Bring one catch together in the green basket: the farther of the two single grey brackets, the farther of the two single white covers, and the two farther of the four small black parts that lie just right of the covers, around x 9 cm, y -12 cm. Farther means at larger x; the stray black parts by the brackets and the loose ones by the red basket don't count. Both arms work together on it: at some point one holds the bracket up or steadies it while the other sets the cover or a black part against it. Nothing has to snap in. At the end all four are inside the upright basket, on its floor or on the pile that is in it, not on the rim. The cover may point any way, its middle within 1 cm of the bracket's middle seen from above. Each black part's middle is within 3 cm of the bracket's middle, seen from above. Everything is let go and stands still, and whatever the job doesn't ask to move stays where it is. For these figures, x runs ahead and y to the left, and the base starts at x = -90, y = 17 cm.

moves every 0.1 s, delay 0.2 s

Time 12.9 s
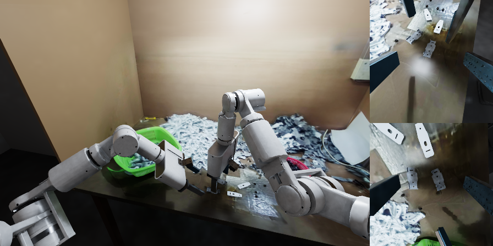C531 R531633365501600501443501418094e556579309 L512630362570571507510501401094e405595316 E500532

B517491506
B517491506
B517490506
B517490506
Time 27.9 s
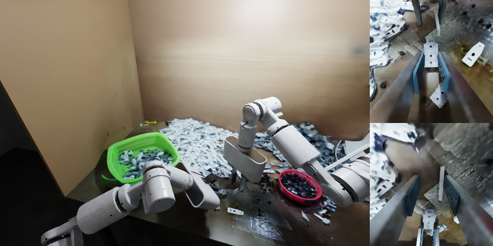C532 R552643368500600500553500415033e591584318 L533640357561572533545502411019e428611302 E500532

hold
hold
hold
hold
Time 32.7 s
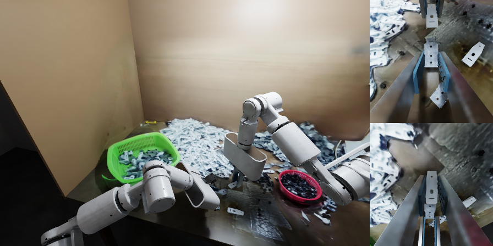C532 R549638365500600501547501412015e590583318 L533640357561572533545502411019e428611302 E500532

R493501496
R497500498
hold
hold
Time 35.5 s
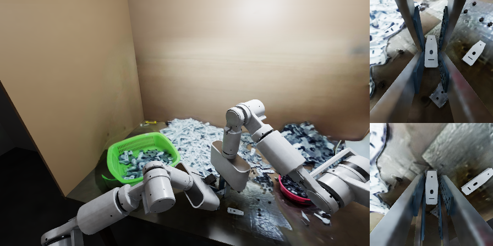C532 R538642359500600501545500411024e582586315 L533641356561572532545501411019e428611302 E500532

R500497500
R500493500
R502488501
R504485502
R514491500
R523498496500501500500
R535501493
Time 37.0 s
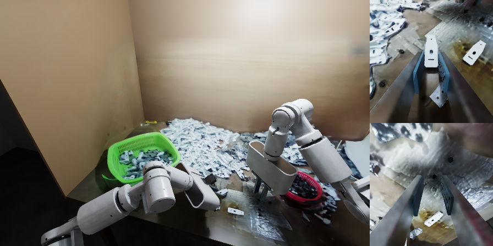C532 R570642353501600500541500409024e609596314 L533641356561572532545501411019e428611302 E500532

hold
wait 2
R501502499500499501500
R501505499
R501507500
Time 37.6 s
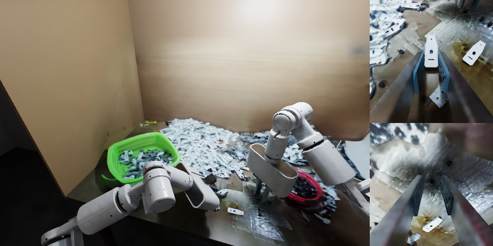C532 R570643353500600500542500409024e611596313 L533641356561572532545501411019e428611302 E500532

R500507500
R500504500
R500502500e505495501
Re505495502
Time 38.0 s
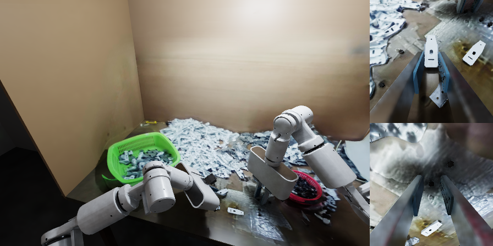C532 R570645353499600500542500409024e613597312 L533641356561572532545501411019e428611302 E500532

hold
hold
hold
R500500500500500500482
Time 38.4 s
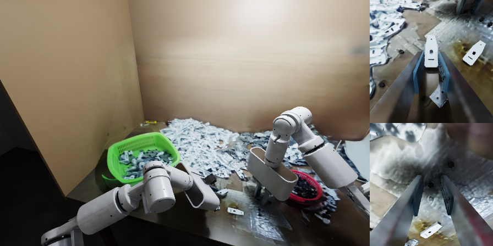C532 R570646353500600500542500409024e614597313 L533641356561572532545501411019e428611302 E500532

R500500500500500500482
R500500500499500500493
hold
hold
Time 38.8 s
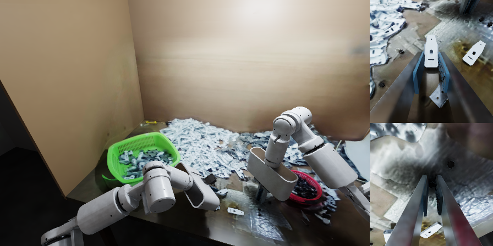C532 R570646353500600500542500409009e614597313 L533641356561572532545501411019e428611302 E500532

hold
R500490500
R499480500
R480478506
R462480511
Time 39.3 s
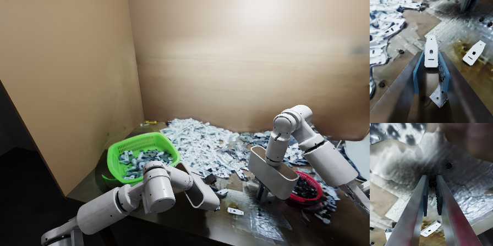C532 R571642353500600499542499409009e610594314 L533641356561572532545501411019e428611302 E500532

R451488513
R447497513
R449500509
R452501505
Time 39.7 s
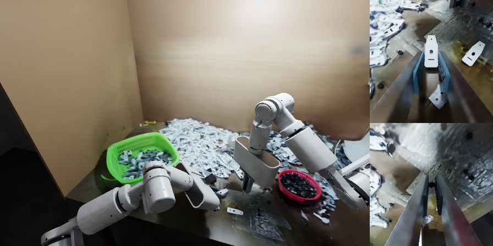C532 R551637358500600499541499409009e597586317 L533641356561572532545501411019e428611302 E500532

R467503499
R480503494
R491502496
hold
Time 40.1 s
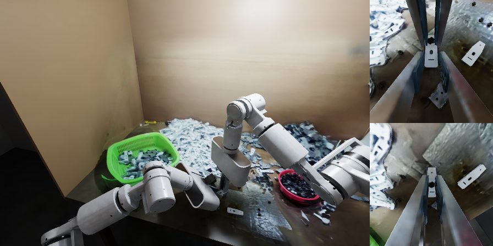C532 R536638359500600500542500409009e584581317 L532641356561572532545501411019e428611302 E500532

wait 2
R500502501
R500503501
R500504500
R500505500
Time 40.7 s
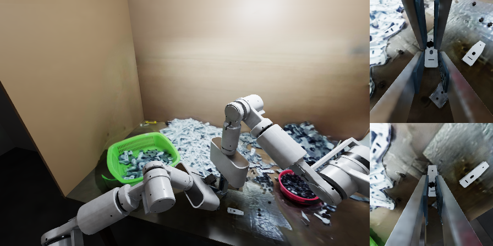C532 R536639359500600500542500409009e583582316 L533641356561572532545501411019e428611302 E500532

R500503500
R500501500
hold
hold
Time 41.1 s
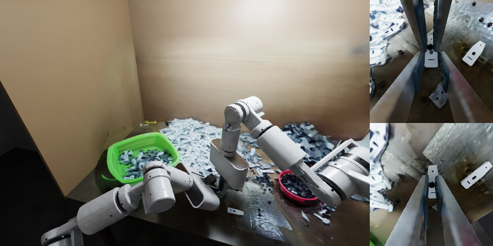C532 R536640359500600499542500409009e583582316 L533641356561572532545501411019e428611302 E500532

hold
hold
R500501500500499499511
R500501500500500499511
R500499500500500500505
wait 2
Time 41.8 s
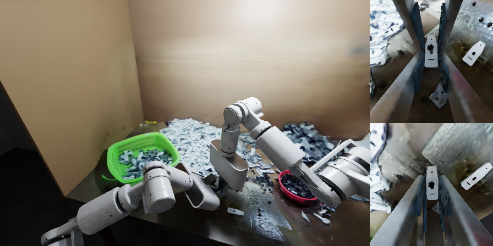C532 R536641359501600499542499409019e583582316 L533641356561572532545501411019e428611302 E500532

hold
R500497500
R500493500
R502488501
R504485502
R518492498
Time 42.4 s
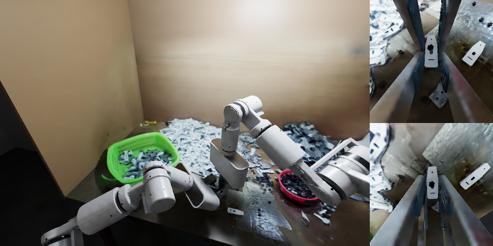C532 R537638359501600499542499409019e584582317 L533641356561572532545501411019e428611302 E500532

R532499494
R546503492
R554504490
R557505489
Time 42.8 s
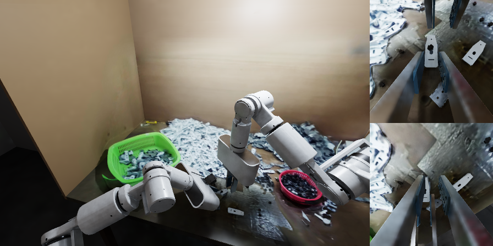C532 R548635357500600500543500410019e594585317 L533641356561572532545501411019e428611302 E500532

R556504489501500500500
R552507490
R549511491
R528513495
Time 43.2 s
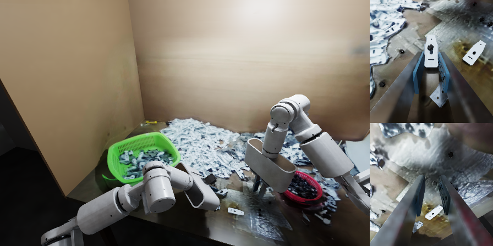C532 R572638353500600501543501410019e613592315 L533641356561572532545501411019e428611302 E500532

R510515498e515502495
R502508499e509498498
R501502500
hold
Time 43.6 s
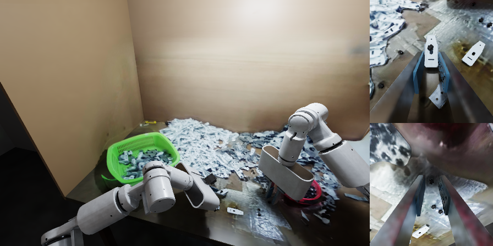C532 R580643350500600500543500410019e622595312 L533641356561572532545501411019e428611302 E500532

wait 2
R499502500
R498505501500501500500
R498506501
R499507500
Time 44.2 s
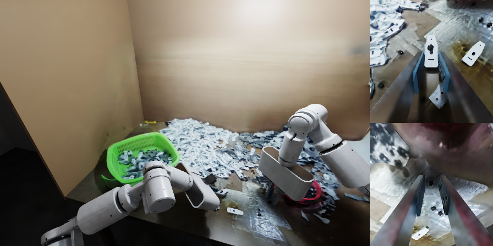C532 R579643351500600501542500409019e623595311 L533641356561572532545501411019e428611302 E500532

R500505500
R501502500e505495501
Re505494501
hold
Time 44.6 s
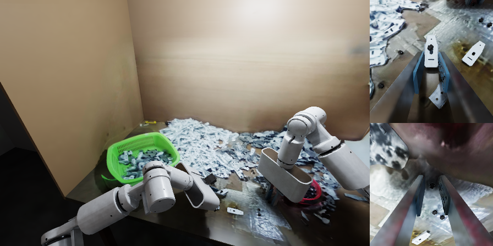C532 R579646351500600500542500409019e623596311 L533641356561572532545501411019e428611302 E500532

hold
hold
R500500500500500500487
R499500500500500500487
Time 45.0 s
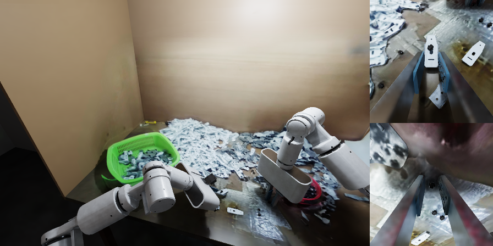C532 R579646351500600500542500409019e624595311 L533641356561572532545501411019e428611302 E500532

hold
hold
hold
hold
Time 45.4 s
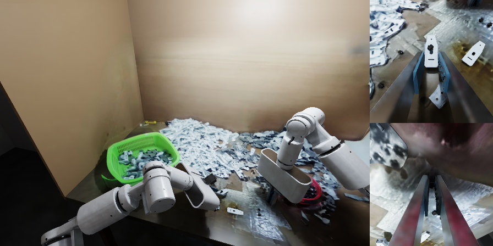C532 R579646351500600500542500409007e623594312 L533641356561572532545501411019e428611302 E500532

R500492500
R500483500
R484479505
R469478511
R458486514
R452496516
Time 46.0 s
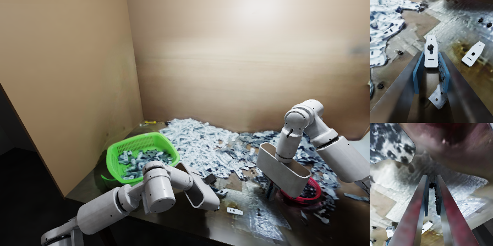C532 R573638353500600500542500409007e617590315 L533641356561572532545501411019e428611302 E500532

R450499516
R450499515
R454500510
R458502505
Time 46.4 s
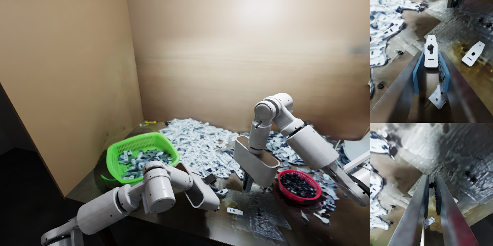C532 R552637360500600500541500409007e599584318 L533641356561572532545501411019e428611302 E500532

R471502499
R484502495
R493502497
hold
